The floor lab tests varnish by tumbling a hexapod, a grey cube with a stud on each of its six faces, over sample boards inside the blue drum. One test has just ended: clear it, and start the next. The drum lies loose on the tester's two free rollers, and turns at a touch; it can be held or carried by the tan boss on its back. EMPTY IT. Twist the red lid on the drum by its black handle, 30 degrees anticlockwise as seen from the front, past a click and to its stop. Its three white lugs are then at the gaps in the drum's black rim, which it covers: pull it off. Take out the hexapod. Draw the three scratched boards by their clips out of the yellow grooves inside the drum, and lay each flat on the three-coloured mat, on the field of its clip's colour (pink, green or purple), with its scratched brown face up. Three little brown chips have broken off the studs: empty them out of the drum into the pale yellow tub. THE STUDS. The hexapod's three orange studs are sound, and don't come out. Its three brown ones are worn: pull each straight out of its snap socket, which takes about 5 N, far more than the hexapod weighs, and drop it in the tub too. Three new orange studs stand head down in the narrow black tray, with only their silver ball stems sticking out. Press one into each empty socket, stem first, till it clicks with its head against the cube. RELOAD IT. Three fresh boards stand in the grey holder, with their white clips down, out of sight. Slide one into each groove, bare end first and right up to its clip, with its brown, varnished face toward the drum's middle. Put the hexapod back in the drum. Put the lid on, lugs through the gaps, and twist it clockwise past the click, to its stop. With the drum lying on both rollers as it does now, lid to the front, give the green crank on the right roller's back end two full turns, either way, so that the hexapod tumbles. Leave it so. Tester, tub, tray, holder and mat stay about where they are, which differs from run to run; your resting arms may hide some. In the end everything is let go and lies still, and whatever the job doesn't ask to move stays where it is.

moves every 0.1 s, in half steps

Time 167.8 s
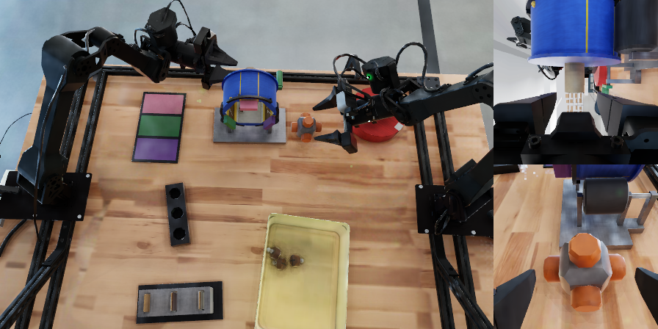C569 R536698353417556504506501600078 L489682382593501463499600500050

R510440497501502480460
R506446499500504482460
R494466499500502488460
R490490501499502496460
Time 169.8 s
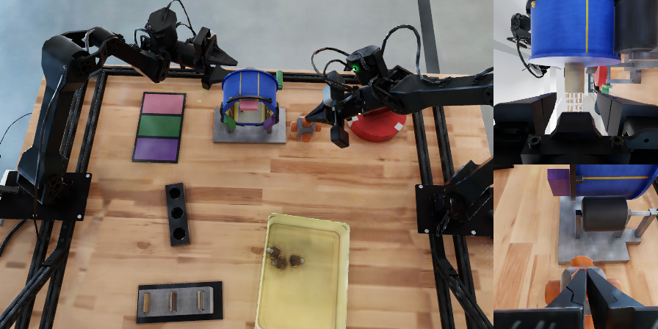C569 R530693354423563506506499600000 L489682382593501463499600500050

R502506498
R502506498
R502504498
R502506498
R502506498
R502506498
R502504498
R502504498
R502506498
R502506498
R502506498
R502510498
R502512498
R502512498
R502510496
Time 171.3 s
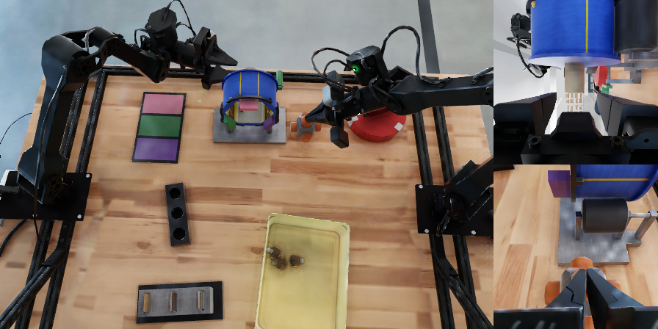C569 R530693354422563506506498600000 L489682382593501463499600500050

R504498497
R506490497
R504482499
R502476500
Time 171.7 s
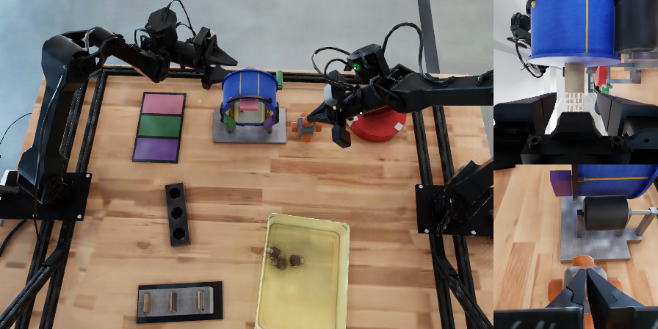C569 R531692353424564505507500600000 L489682382593501463499600500050

R510472499500500500540
R520472501500500500540
R524472499500500500540
R525472497500500500522
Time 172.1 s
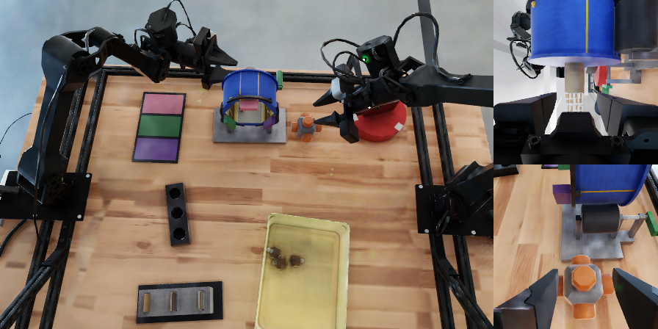C569 R535686353424564505507500600045 L489682382593501463499600500050

R514482498500500500509
R504494499
hold
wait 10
L511500493
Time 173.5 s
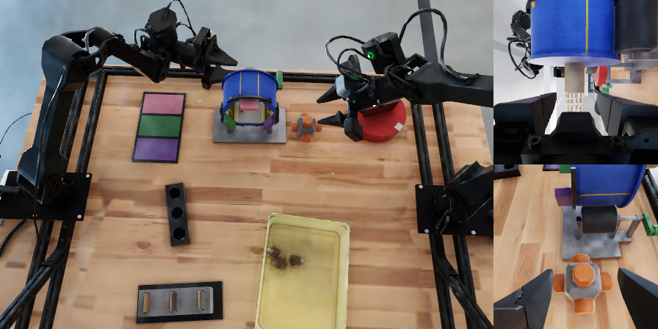C569 R536684353424564505507500600050 L489682382593501463499600500050

L518502488
L522500485500498498500
L520500486
L518500488
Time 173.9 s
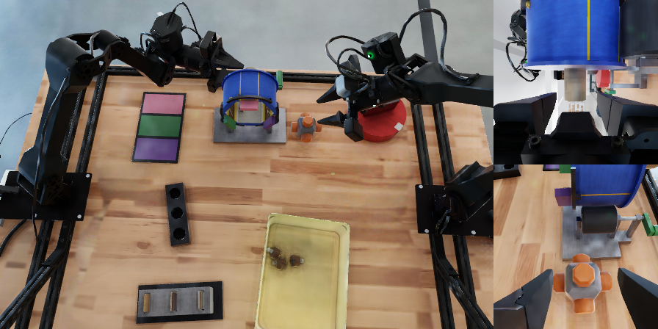C569 R536684353424564505507500600050 L493682380593500464500600500050

L516502488
L515500490
L513500492
L513498492
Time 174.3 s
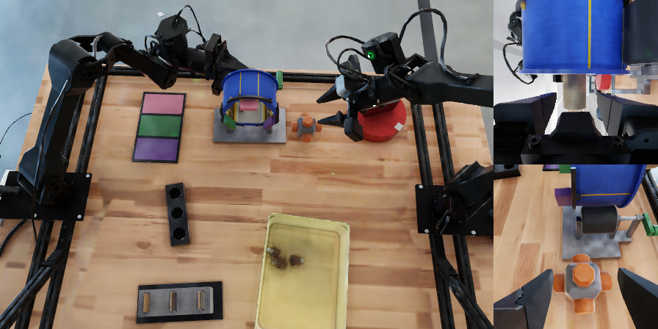C569 R536684353424564505507500600050 L496682378593500464500600500050

L511500493
L507500495
hold
hold
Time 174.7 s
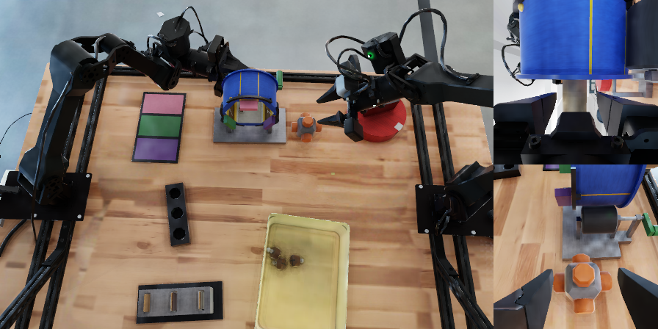C569 R536684353424564505507500600050 L497682377593500464500600500050

L502500500500498500460
L502500500500498500460
L500500500500500500462
L498502498500502500471
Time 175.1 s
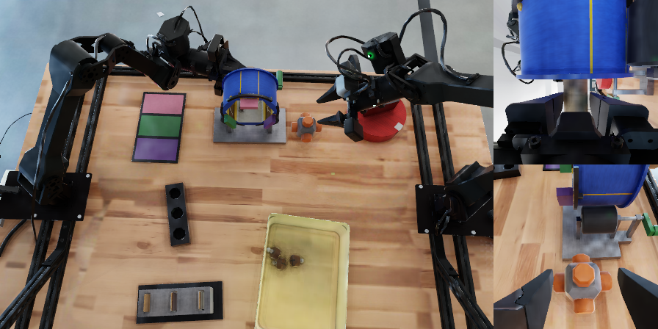C569 R536684353424564505507500600050 L497682377594500465500600500030

L500502498500500500471
L500502498500500500471
L500482498
L500462498
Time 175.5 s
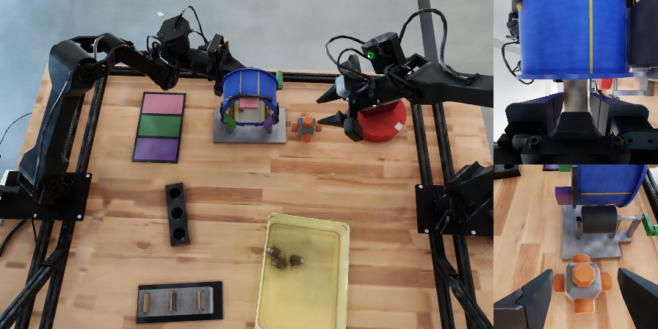C569 R536684353424564505507500600050 L497680377594500465500600500030

L500468498
L500486500
hold
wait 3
L499490504496496501490
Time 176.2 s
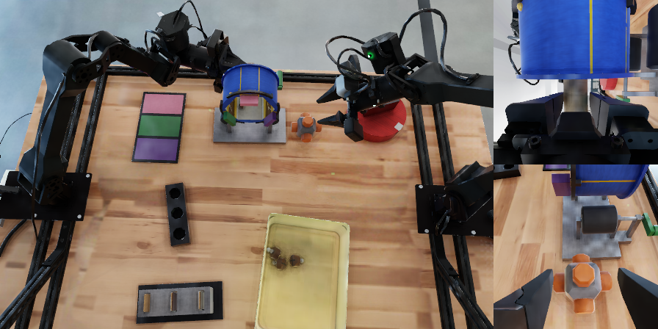C569 R536684353424564505507500600050 L497677377594500465500600500030

L500470514485484506490
L497446526472468513490
L489432537461454519490
L473430539457446523490
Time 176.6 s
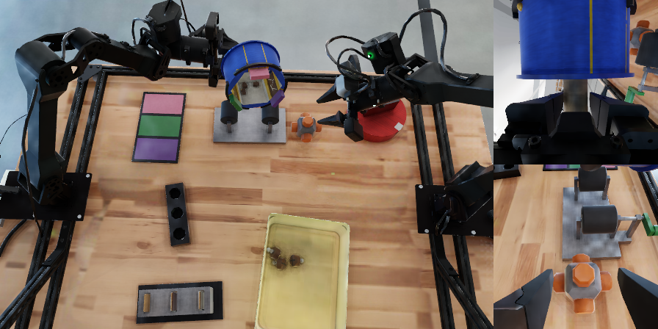C569 R536684353424564505507500600050 L496667383599505488492598479030

L458438533455442522490
L444454525457442519490
L437470518462446515490
L442482513470458512490
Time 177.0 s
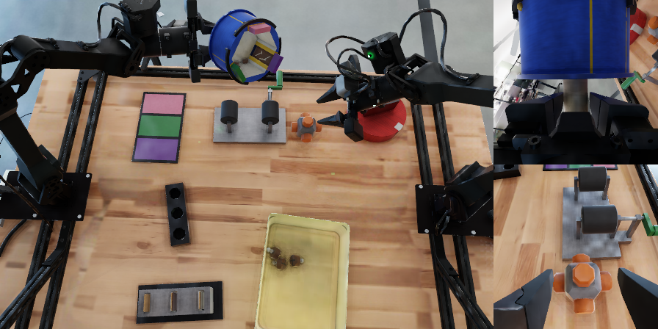C569 R536684353424564505507500600050 L485658388595519523494587450030

L459492505483474508490
L482498500494490503490
L496500499
hold
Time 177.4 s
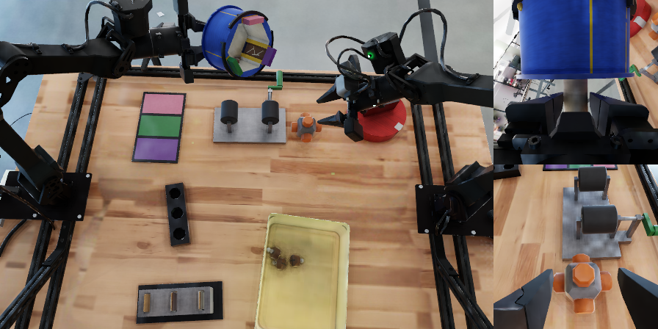C569 R536684353424564505507500600050 L481657388593523529496584446030

hold
hold
R485480508509512491500
R467458518516522482500
R459446521519528478500
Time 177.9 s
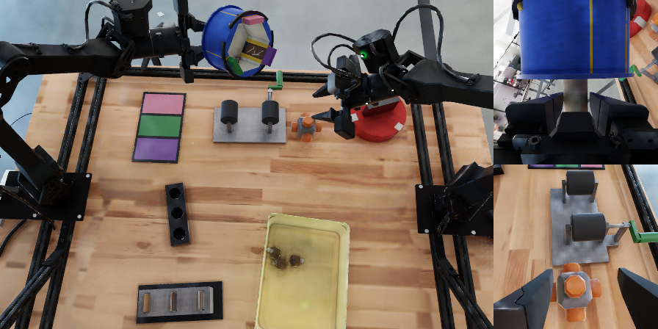C569 R532680356431570517515491598050 L481657388593523529496584446030

R463448522519528480500
R463448520521526480500
R463448520519526478500
R465450522519528478500
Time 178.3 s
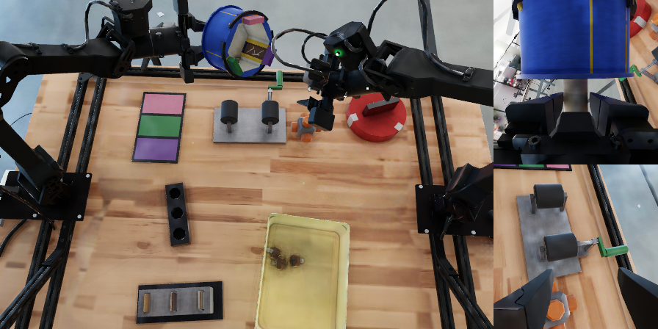C569 R524669360447575538529473592050 L481657388593523529496584446030

R465450522519528478500
R465450520519528478500
R465448520519526478500
R465450520519526478500
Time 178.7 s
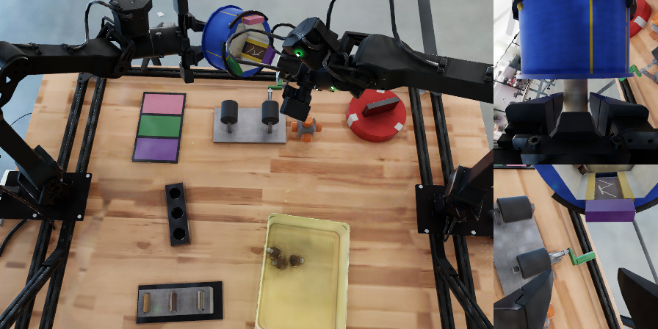C569 R517659364467575557538455581050 L481657388593523529496584446030

R465450520519526478500
R480470512512516485500
R494492503505506495500
hold
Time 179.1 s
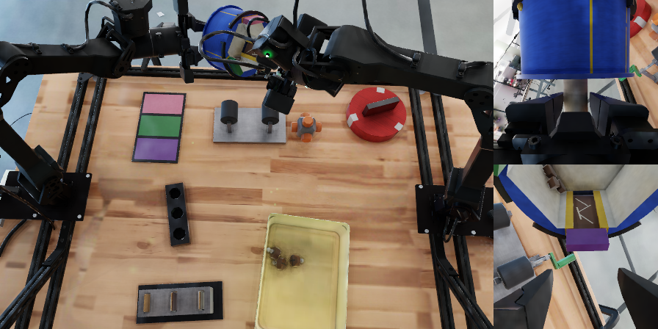C569 R513654367479573566541446573050 L481657388593523529496584446030

hold
hold
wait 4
R486504518498502500500
R471508539498502498500
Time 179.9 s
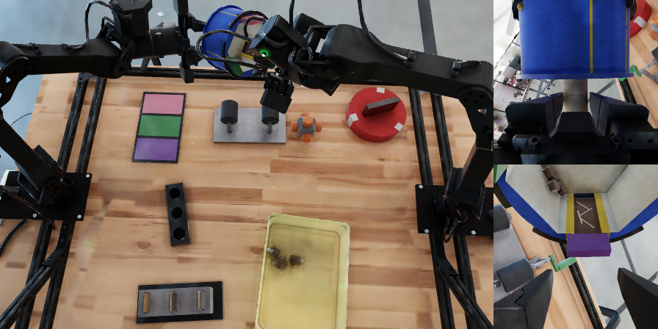C569 R511655369480573565542446573050 L481657388593523529496584446030

R467512538
R472512529
R484506512
R494502503
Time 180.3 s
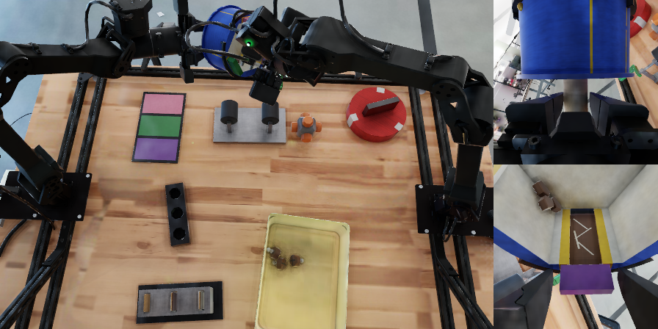C569 R507658374481574565541446573050 L481657388593523529496584446030

R498500500500500500460
R500498500500500500460
R500498500500500500461
R500498500500500500463
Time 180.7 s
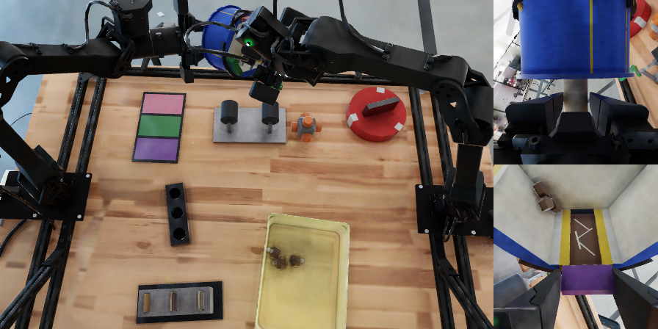C569 R507657374481574565541446573037 L481657388593523529496584446030

R500500500500500500463
R500500502500500500463
R519490480
R537476460
R530482468
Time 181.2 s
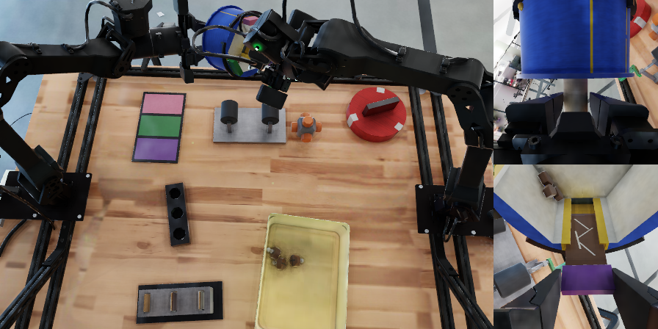C569 R511655369481574565541446574037 L481657388593523529496584446030

R533482466
R542478459
R532480468
R524486469496496503490
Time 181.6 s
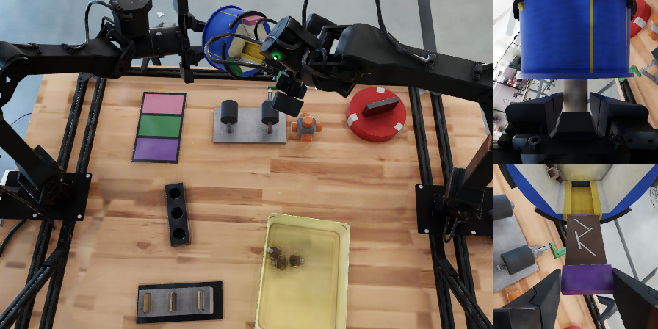C569 R517651363481574565541446574037 L481657388593523529496584446030

R525488459493494507490
R518496454490484517490
R504508456485478524490
R495514461483474526490
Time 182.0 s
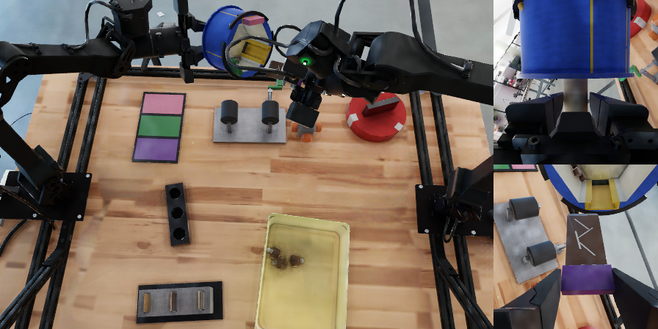C569 R520651354465576555538458582037 L481657388593523529496584446030

R493514459485474524490
R481518461485474526490
R470522464485474526490
R451528470485474524490
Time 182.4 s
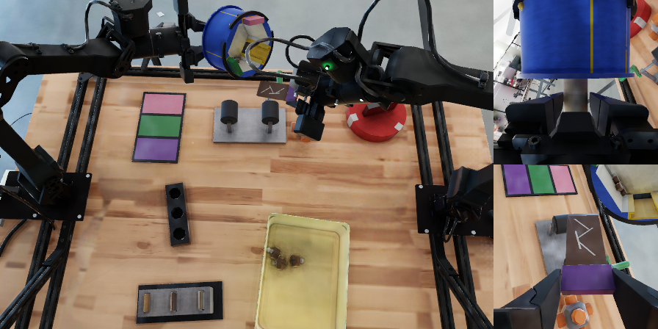C569 R516656347444573538530475592037 L481657388593523529496584446030

R439530472485476524490
R454522482490484517490
R455524486490486513490
R443526487490486513490
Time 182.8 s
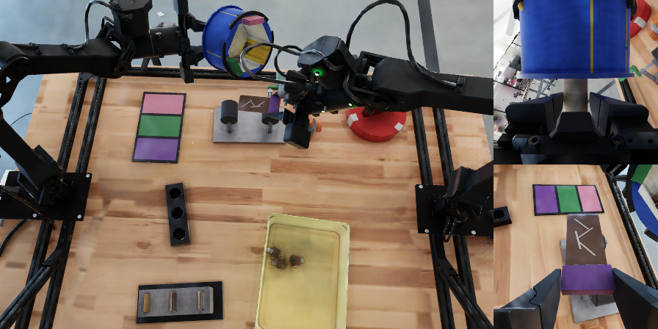C569 R505661344432568526522485596037 L481657388593523529496584446030

R439528486490486513490
R440530484493488511490
R438530484495492511490
R436530484495492509490
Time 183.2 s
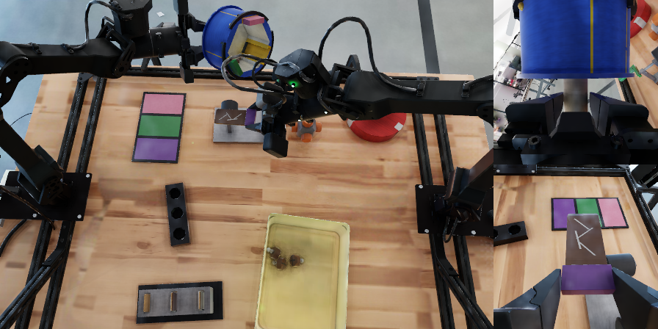C569 R493668340425564517516492598037 L481657388593523529496584446030

R435528486495494507490
R433530485495494505490
R433532485498496504490
R459518491
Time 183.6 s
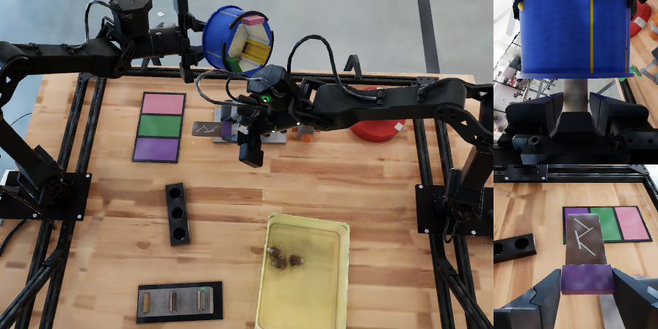C569 R481675337423562513512495599037 L481657388593523529496584446030

R459518491499498504490
R447524491498498504490
R433532487498498504490
R459518493
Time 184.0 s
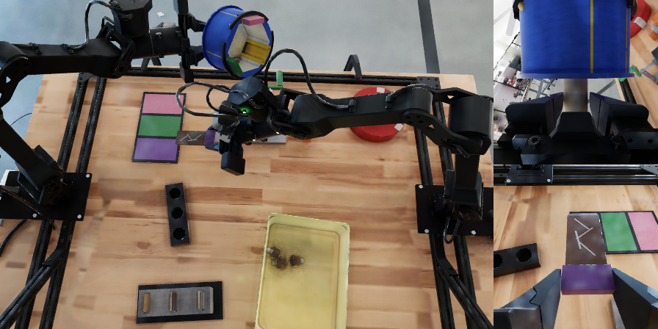C569 R471681335422561511511496599037 L481657388593523529496584446030

R460520497499498504490
R447528501498498504490
R437534500498496504490
R441536507
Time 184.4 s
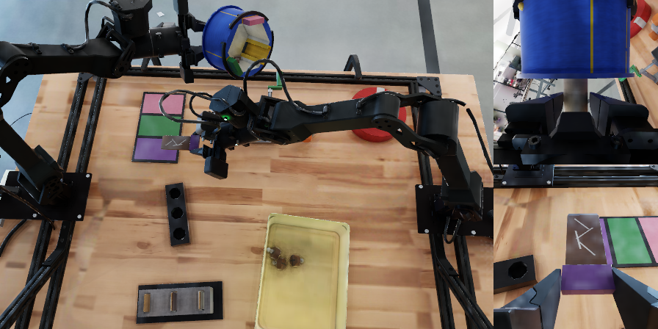C569 R461687336420560509510498599037 L481657388593523529496584446030

R442540515499498504490
R445540519
R447542523498498502490
R448540526499496504490
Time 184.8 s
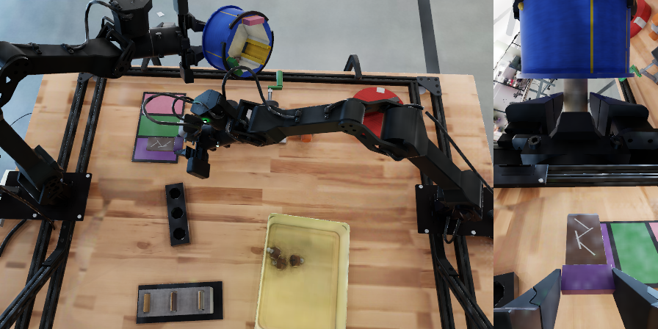C569 R450696340419559508509499600037 L481657388593523529496584446030

R454542526
R461544523
R461548523
R474550513
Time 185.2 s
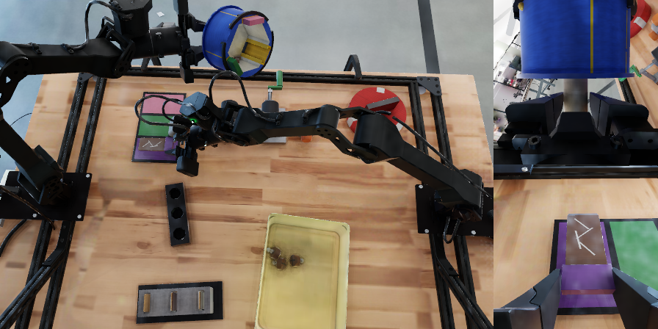C569 R443707344419558507508499600037 L481657388593523529496584446030

R487550506
R496528501
R498508502
R500502498498498500514
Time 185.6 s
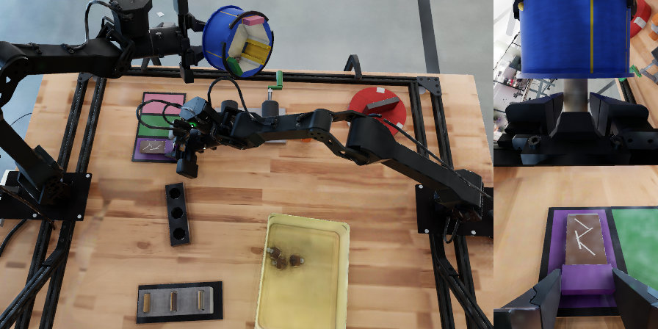C569 R442711345419558507508499600037 L481657388593523529496584446030

R500500498498498500513
R500500500500500500512
hold
hold
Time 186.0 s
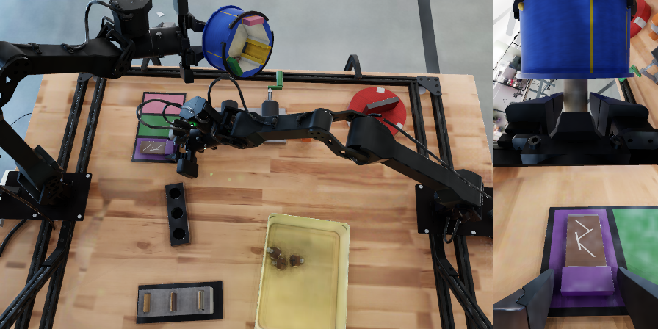C569 R442711345419558506508500600049 L481657388593523529496584446030

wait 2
R517466492496502501500
R534434486492504503500
R530430474481512504500
R517442464475518507500
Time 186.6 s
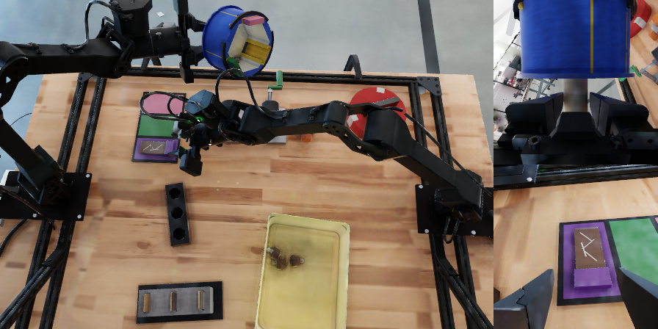C569 R447701341418557507513508599049 L481657388593523529496584446030

R511456457469520508500
R513460457467520508500
R518454468467520508500
R523456477467522508500
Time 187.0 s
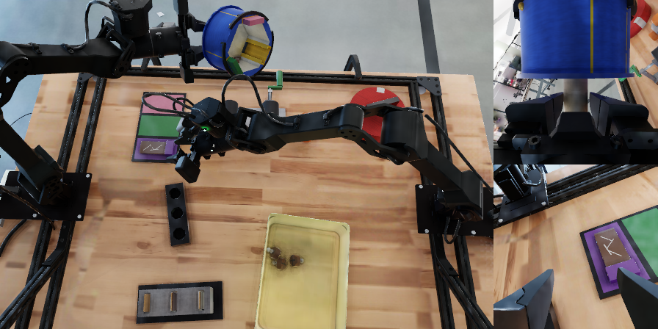C569 R449692334416554508527529592049 L481657388593523529496584446030

R530456490467522508500
R533456498467520508500
R536456501467520508500
R536454499469520508500
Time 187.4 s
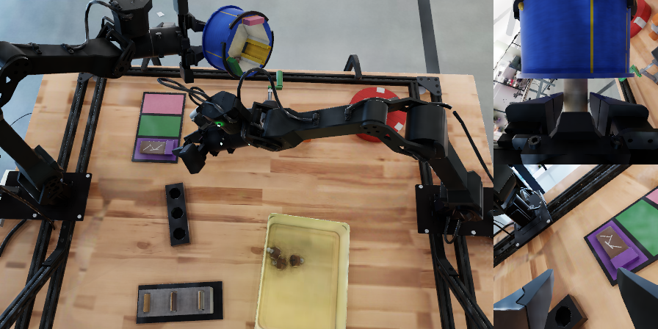C569 R456683333415552510539550578049 L481657388593523529496584446030

R536456499467518508500
R536456501467518508500
R538456501466518510500
R538454499466520510500
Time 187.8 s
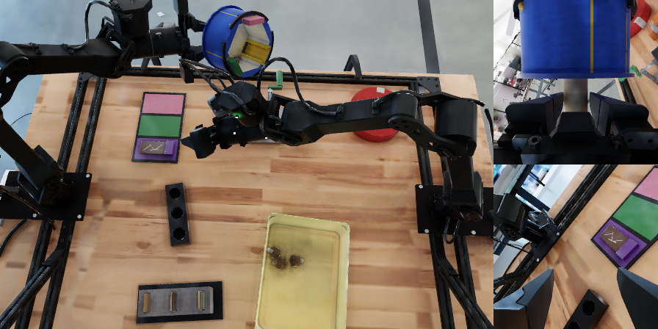C569 R463674333413549511546567558049 L481657388593523529496584446030

R538456501467520508500
R536456501467518508500
R536458501467518508500
R536456499466518510500
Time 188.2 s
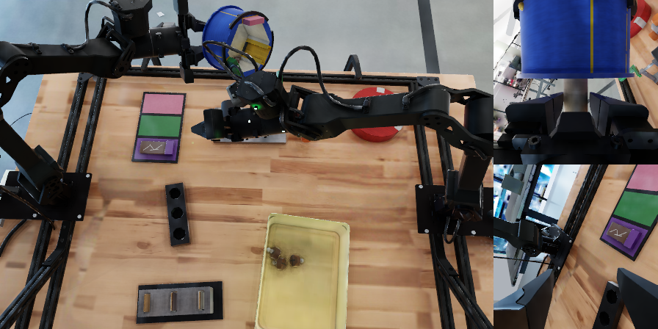C569 R470665333412546513548581535049 L481657388593523529496584446030

R538456501466518510500
R540456505466518510500
R544454522466518510500
R546456536468516510500
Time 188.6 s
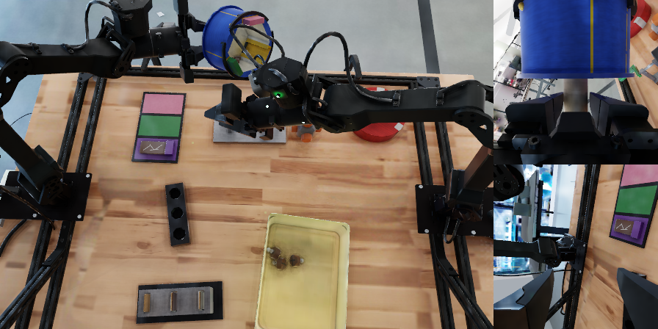C569 R478656336411543516545589509049 L481657388593523529496584446030

R544462548473514509500
R540468551477510507500
R536474551481510506500
R523482529487506504500
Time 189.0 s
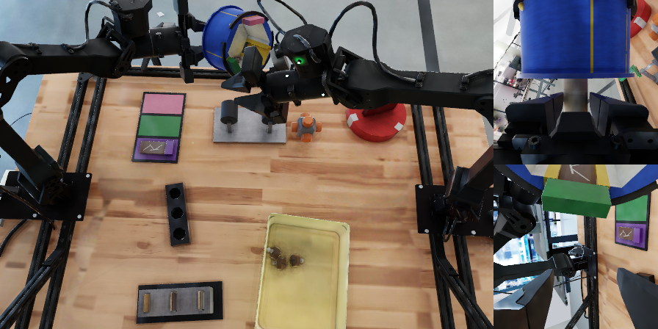C569 R485650346411542517541591491049 L481657388593523529496584446030

R517486522492504503500
R517484524492504503500
R517484526490504503500
R515486522492504503500
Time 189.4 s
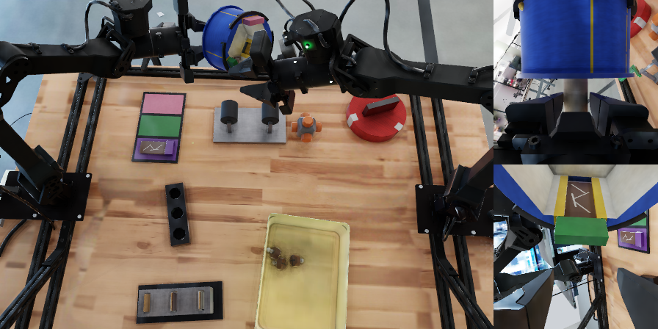C569 R488647351411541517539591484049 L481657388593523529496584446030

R512490516494502503500
R508490513
R507492511496502501500
R507490509
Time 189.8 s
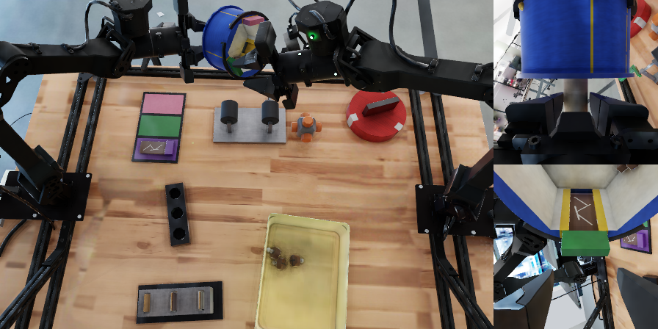C569 R490646353410541518537591481049 L481657388593523529496584446030

R505494507
R505494507498500502500
R505492509496502501500
R505494507
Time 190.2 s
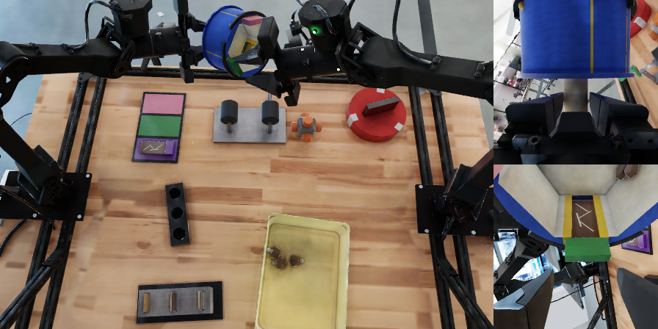C569 R491645355410541518537590478049 L481657388593523529496584446030

R502494502
hold
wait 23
R491510511502498502500
R482520518
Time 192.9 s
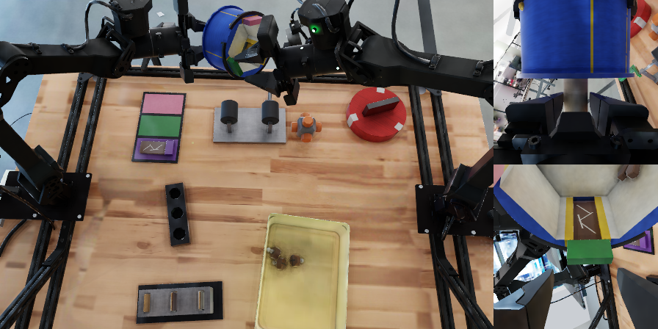C569 R490646356410540517536591478049 L481657388593523529496584446030

R479520522
R479516522
R488508513
R495502505
